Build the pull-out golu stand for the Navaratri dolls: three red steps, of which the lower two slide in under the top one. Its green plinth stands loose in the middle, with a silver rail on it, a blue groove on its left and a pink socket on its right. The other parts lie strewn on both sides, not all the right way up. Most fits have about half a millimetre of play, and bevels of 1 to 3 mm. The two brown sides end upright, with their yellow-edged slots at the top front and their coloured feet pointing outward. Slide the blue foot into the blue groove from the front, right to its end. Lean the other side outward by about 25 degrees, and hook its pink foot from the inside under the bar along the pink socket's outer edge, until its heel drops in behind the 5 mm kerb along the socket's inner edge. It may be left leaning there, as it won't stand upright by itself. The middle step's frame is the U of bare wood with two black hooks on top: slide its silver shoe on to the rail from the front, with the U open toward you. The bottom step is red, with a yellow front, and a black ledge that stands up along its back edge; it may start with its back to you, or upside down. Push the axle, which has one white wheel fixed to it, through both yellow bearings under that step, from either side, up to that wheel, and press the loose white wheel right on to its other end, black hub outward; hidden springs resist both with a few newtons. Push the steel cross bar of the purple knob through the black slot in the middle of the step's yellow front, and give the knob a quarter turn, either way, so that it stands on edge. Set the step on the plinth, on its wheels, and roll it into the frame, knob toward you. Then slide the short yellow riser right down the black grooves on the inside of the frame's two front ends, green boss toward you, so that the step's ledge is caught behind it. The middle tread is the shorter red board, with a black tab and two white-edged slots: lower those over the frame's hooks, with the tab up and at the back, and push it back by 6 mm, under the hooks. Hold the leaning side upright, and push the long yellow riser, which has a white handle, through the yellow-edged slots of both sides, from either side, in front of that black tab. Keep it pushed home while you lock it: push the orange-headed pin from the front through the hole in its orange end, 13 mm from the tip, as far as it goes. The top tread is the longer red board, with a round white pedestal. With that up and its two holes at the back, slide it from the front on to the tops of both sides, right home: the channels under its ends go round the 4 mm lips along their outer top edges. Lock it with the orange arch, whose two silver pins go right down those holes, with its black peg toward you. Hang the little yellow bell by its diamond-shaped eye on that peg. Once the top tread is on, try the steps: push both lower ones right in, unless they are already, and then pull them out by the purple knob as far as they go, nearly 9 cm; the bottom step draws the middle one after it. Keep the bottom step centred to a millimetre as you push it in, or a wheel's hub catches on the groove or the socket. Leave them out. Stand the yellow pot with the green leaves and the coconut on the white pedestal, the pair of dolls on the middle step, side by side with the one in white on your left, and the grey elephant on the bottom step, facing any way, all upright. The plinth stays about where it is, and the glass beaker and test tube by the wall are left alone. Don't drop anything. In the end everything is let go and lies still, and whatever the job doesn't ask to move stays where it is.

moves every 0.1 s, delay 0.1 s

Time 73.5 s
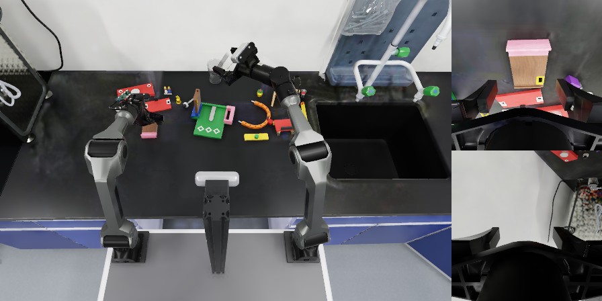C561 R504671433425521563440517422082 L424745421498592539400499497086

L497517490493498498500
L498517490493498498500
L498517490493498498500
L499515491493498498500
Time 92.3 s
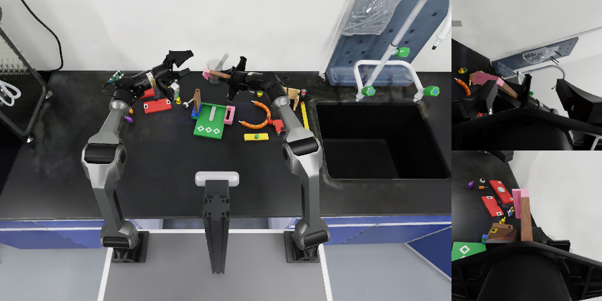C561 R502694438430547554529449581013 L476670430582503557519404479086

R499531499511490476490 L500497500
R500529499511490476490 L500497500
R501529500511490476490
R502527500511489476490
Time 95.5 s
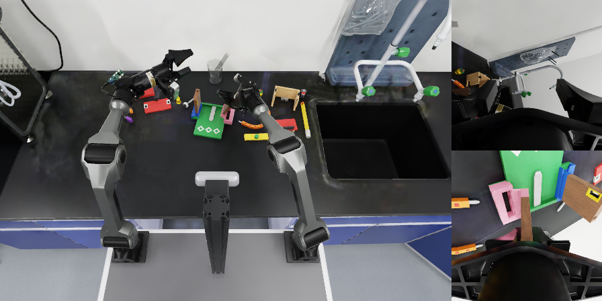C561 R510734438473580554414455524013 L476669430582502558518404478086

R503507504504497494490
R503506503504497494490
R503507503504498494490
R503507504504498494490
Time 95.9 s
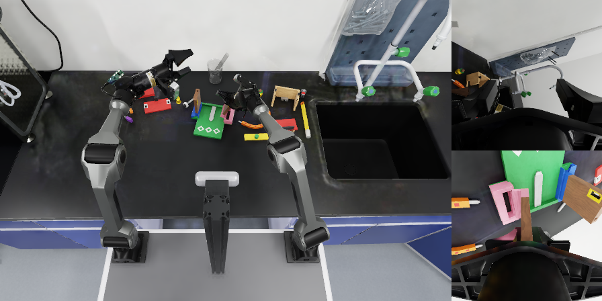C561 R510735438473580554414455523013 L476669430582502558518404478086

R502505503504498495490
R501503502502499496490
hold
hold
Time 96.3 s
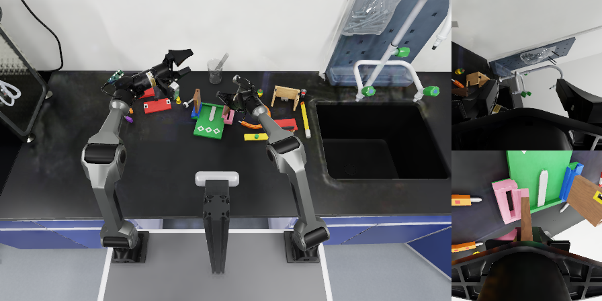C561 R510737439476579556411459520013 L476669430582502558518404478086

hold
R500498500
R500497500
R500497500
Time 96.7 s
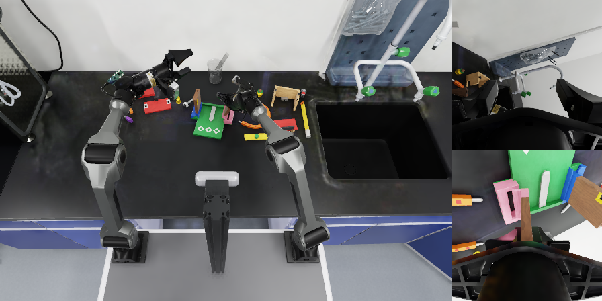C561 R511737439476579556411459521013 L476669430582502558518404478086

R500498500
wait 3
R501500502501500501490
R502500505
R502501507
R503503509501501502490
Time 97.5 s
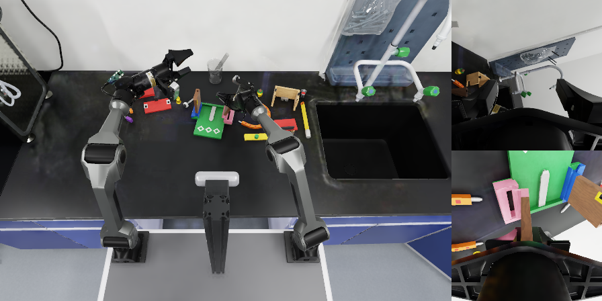C561 R510736440476579556411458520013 L476669430582502558518404478086

R503504506
R504503504
R503502503
R502501503
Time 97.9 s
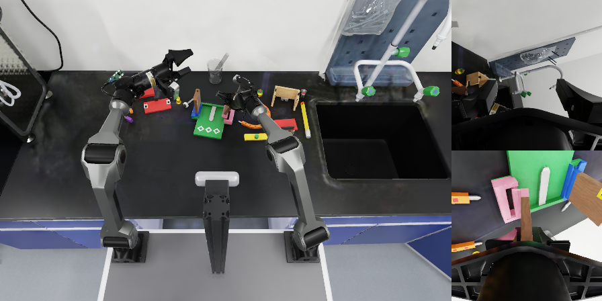C561 R511737441475579556412458521013 L476669430582502558518404478086

R502501503
R502501503
R502500502
R501499502
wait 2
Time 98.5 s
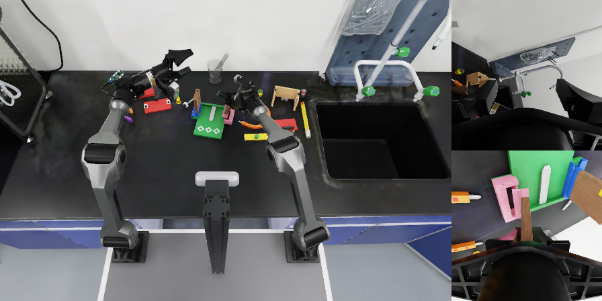C561 R511737441475579557412457521013 L476669430582502558518404478086

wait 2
R499506498
R499511497499499500490
R499514496
R498514496
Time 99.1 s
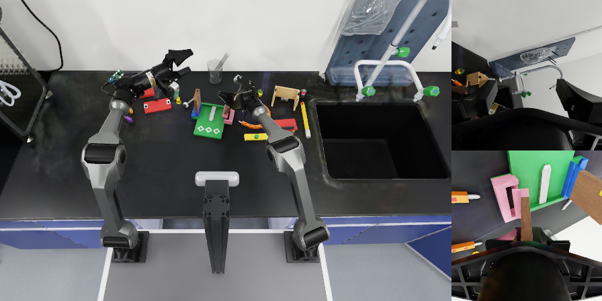C561 R511739441475578557412457520013 L476669430582502558518404478086

R500510500
R501507503500500500490
R501506502
R501504500
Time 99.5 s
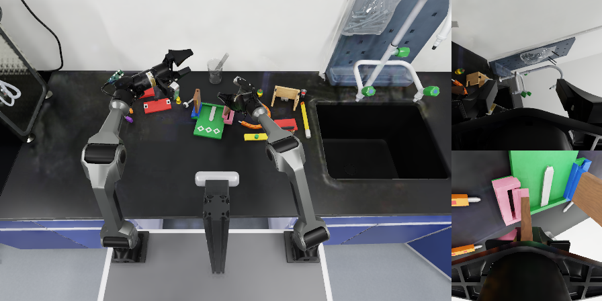C561 R511741442474578557412456520013 L476669430582502558518404478086

hold
hold
R504501498
R509502496
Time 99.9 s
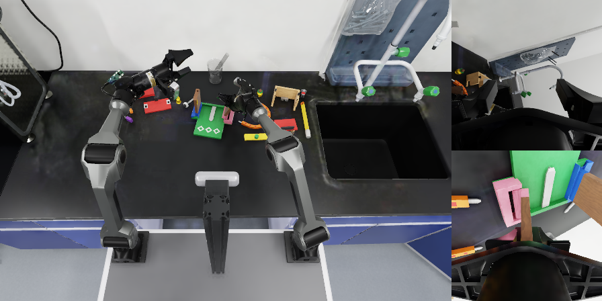C561 R511741442474578557412456520013 L476669430582502558518404478086

R512504496499501499490
R514504496
R512504496
R511503496
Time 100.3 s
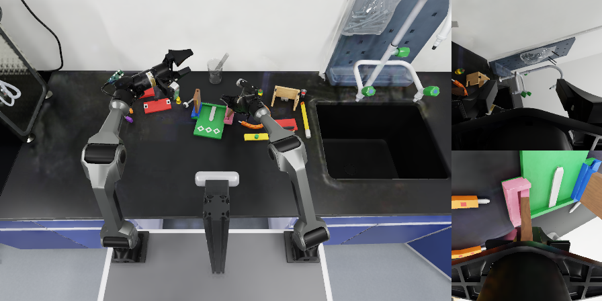C561 R515743441475578557412457521013 L476669430582502558518404478086

R509502497
R507502497
R507503498
R506503499
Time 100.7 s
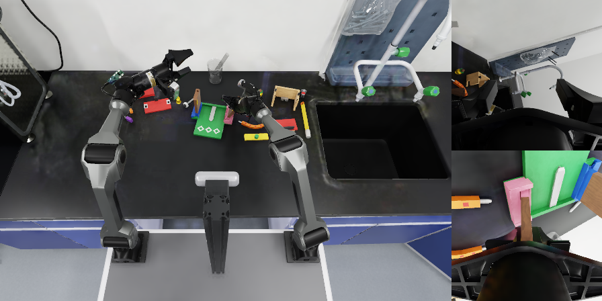C561 R515743441474578557413456520013 L476669430582502558518404478086

R502505499
R498507499499499498490
R498511496497499498490
R497516493495499498490
R496516491495499498490
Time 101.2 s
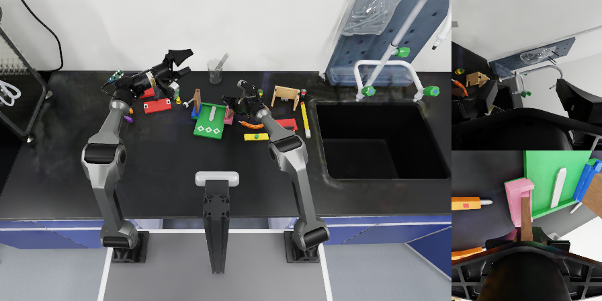C561 R515744441474578557412456520013 L476669430582502558518404478086

R496517490494499497490
R495516490494499497490
R495515491494499498490
R498507496497500499490
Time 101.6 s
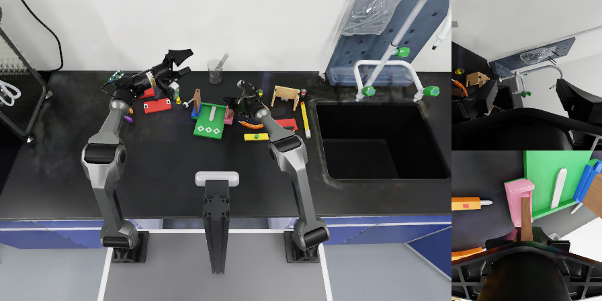C561 R515744441475578557412457521013 L476669430582502558518404478086

R501498501500501500490
hold
hold
hold
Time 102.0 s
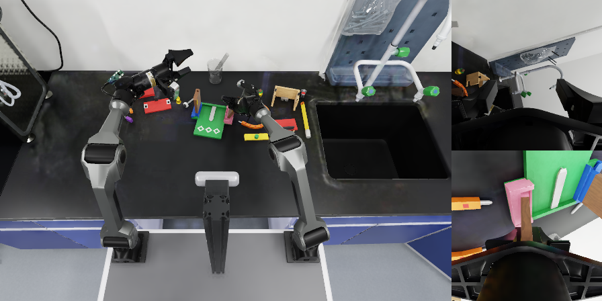C561 R515744441475578557412457521013 L476669430582502558518404478086

hold
R500499500500500501490
R500498500501500502490
hold
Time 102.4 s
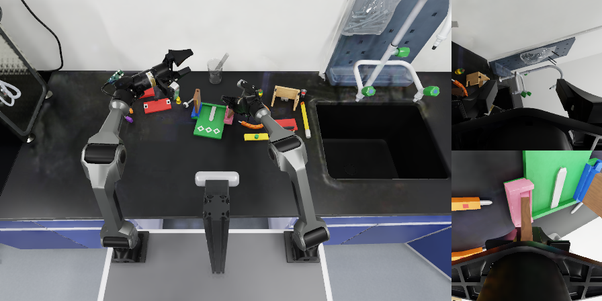C561 R515744441475578557412457521013 L476669430582502558518404478086

R502499500502500503490
R502499500502500504490
R503499500502500504490
R503499500502501504490
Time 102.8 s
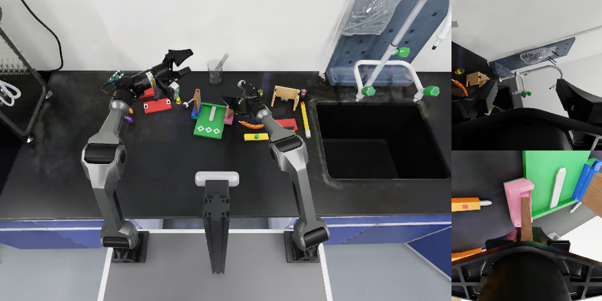C561 R515744441473577557413454520013 L476669430582502558518404478086

R502499500502501504490
R502501500501501503490
R502502500501501503490
R502502500501501503526
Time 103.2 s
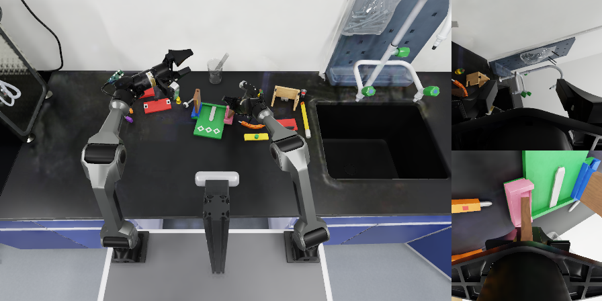C561 R515744441470576558415451520013 L476669430582502558518404478086

R502501500501501502526
R502501499500500501519
R502502498
R502502498
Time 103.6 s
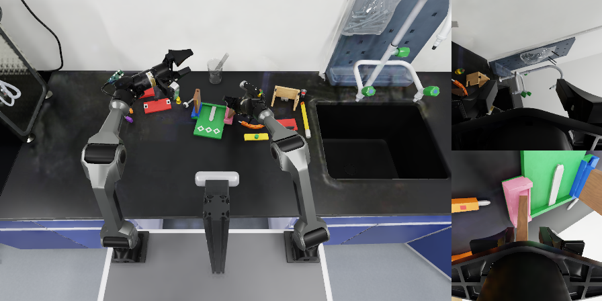C561 R515744442469574560416450519038 L476669430582502558518404478086

R502502498
R501502498
R500501498
hold
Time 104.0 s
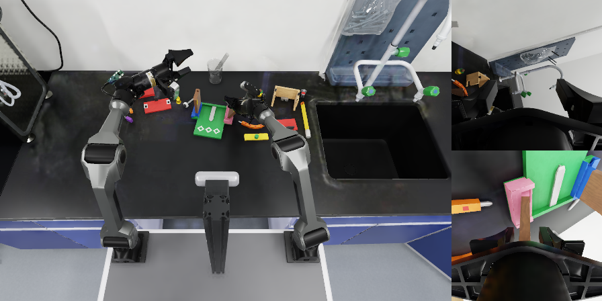C561 R516744441469575559416450520038 L476669430582502558518404478086

hold
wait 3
R502496495
R504491490
R507485486
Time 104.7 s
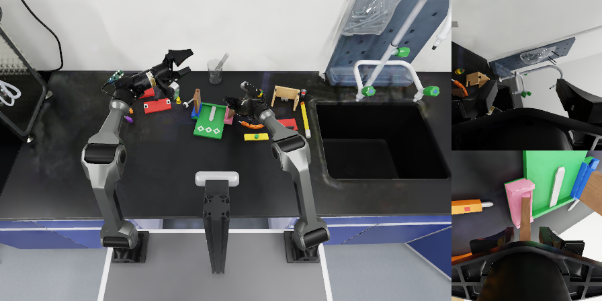C561 R516743439469575558416450520038 L476669430582502558518404478086

R509481486
R512480486500500499500
R514480485
R522478487500502498500
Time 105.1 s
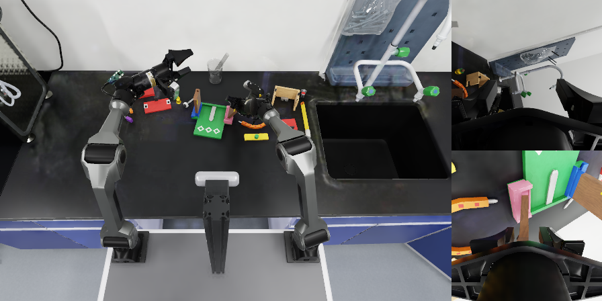C561 R519735435469574559416450519038 L476669430582502558518404478086

R529476490500504498500
R541470497504509498492
R551467503507512498492
R552473506508512498500
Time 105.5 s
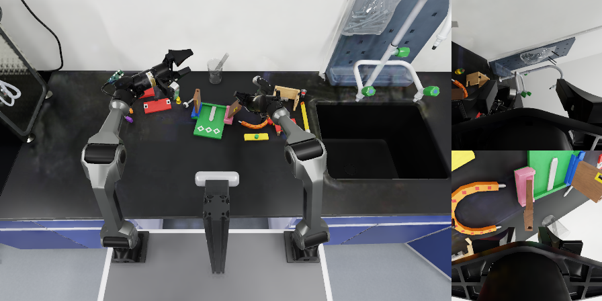C561 R531724432475572564417450523031 L476669430582502558518404478086

R548478509509511497500
R543483509508510497500
R528492507505507497500
R529493508506506496500
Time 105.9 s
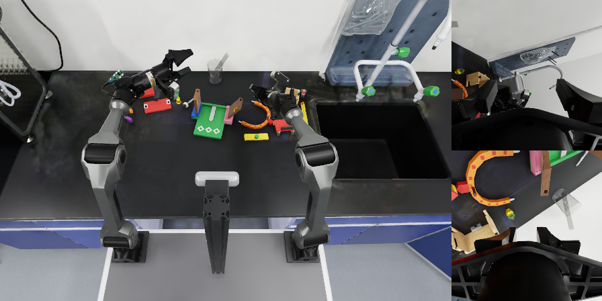C561 R545715434484567573418450529031 L476669430582502558518404478086

R534493509507506495500
R541491510508507494500
R531494509506505496500
R531496510506504494500
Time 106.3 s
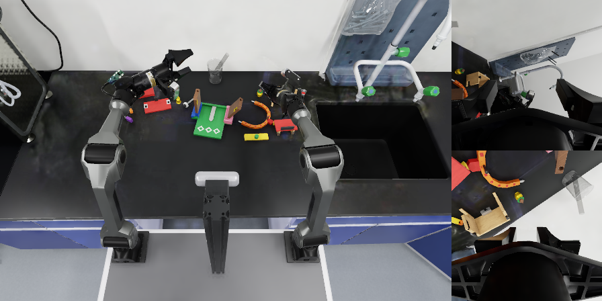C561 R556712436492563577418452531031 L476669430582502558518404478086

R535497511506504491500
R542497512507504488500
R531499510505503491500
R530505512503501488500
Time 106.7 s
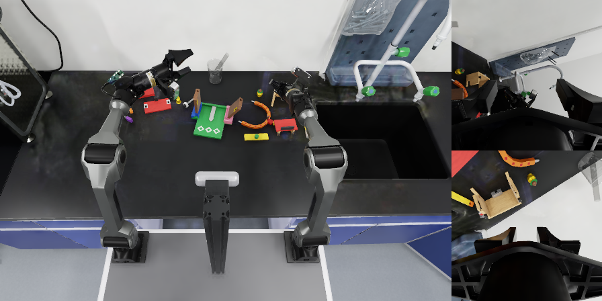C561 R567710438501559581415458532031 L476669430582502558518404478086

R531512515501499485500
R530513516501499485500
R529522518498498483500
R528529518496497481500
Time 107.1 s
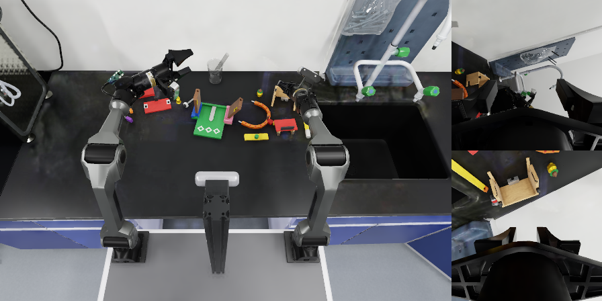C561 R577713440509559580410471532031 L476669430582502558518404478086

R522527516495497484500
R520532516495496486500
R517534516495496488500
R515533516496496488500
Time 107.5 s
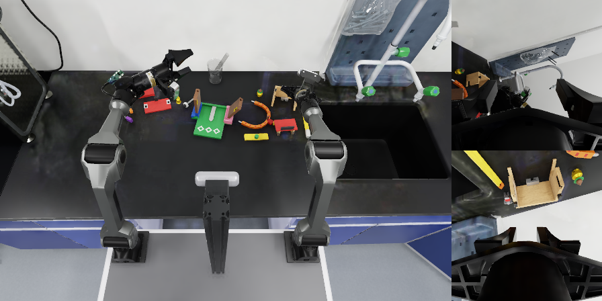C561 R584722444515562577406486530031 L476669430582502558518404478086

R511530515497497491500
R508523514498497493500
R506518513499498496500
R505515511500498496500
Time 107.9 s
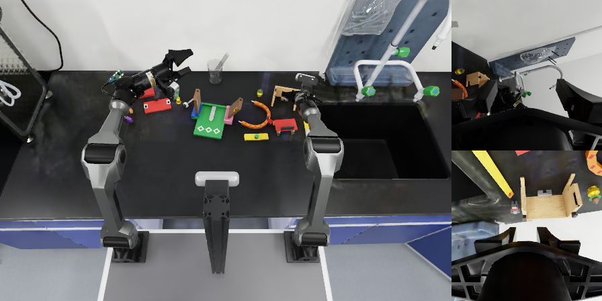C561 R587731446518564574404494528031 L476669430582502558518404478086

R505513510500498497500
R503509508501498497500
R503507508
R502507508
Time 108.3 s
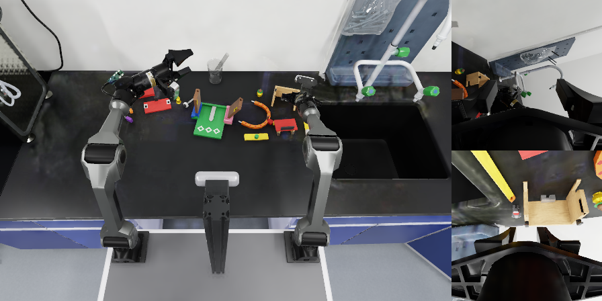C561 R588734448518564574404497526031 L476669430582502558518404478086

R503509508
R503510508500499499500
R503508507
R502505506
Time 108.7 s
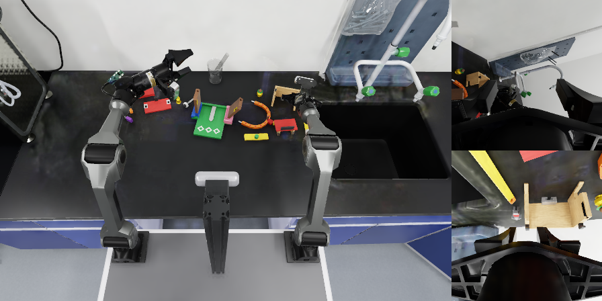C561 R588737449518565574403497526031 L476669430582502558518404478086

R501503505
R501502505
R501502505
R501502505
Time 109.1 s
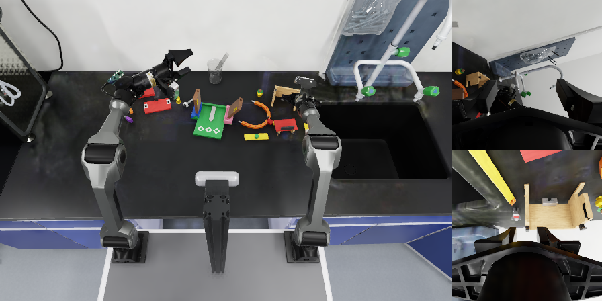C561 R588737449518565574403497526031 L476669430582502558518404478086

R501502503
R500501502
hold
hold
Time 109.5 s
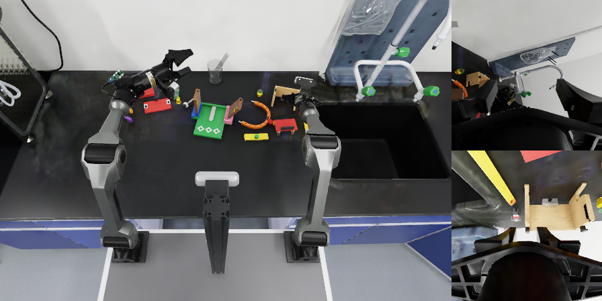C561 R589738450518565574403498525031 L476669430582502558518404478086

hold
hold
hold
R500504503
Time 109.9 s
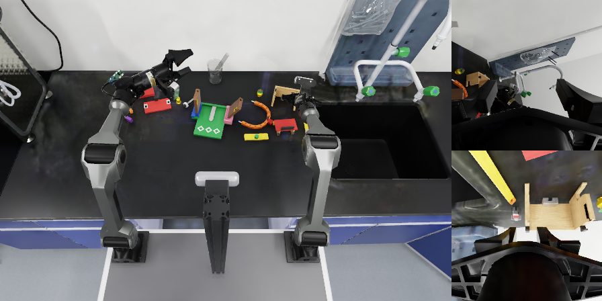C561 R589738450518564575403498525031 L476669430582502558518404478086

R501509506
R501514508
R502517508
R502518508
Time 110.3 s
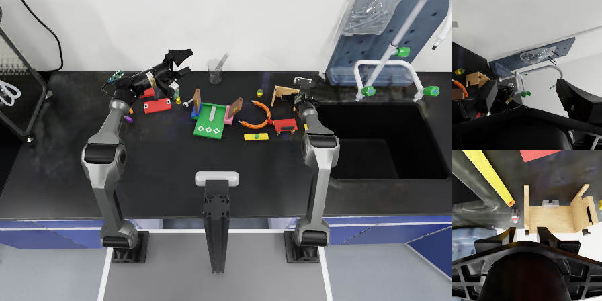C561 R589742452518564574403498525031 L476669430582502558518404478086

R502517508
R502514507
R502511506
R502508505
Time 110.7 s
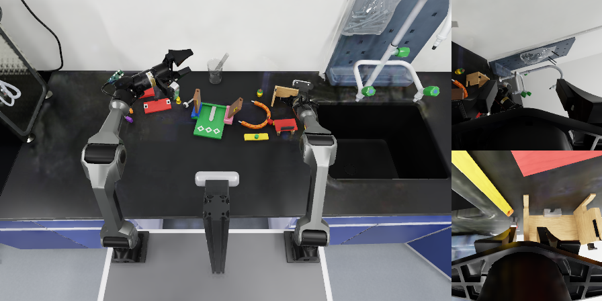C561 R589748454518565574403498525031 L476669430582502558518404478086

R502506504
R502502503
R502499501
R502497500500500499470
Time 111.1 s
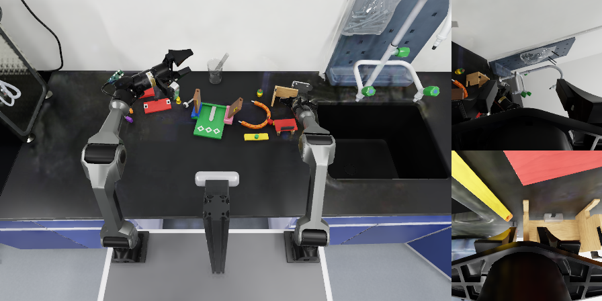C561 R589750455518564574403498525031 L476669430582502558518404478086

R501497500500500499470
R501497500500500500485
R501497500500500500493
R501497500500500500493
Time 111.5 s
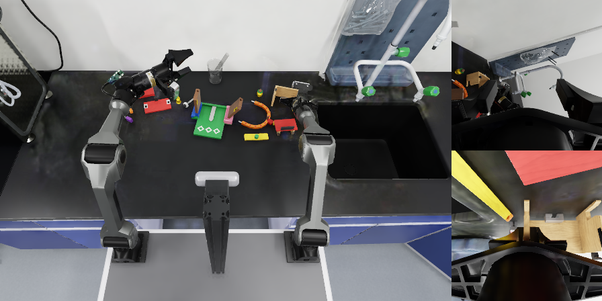C561 R589750455518564574403498524008 L476669430582502558518404478086

R501497500500501500493
R501489499
R502482498500502501493
R501476499
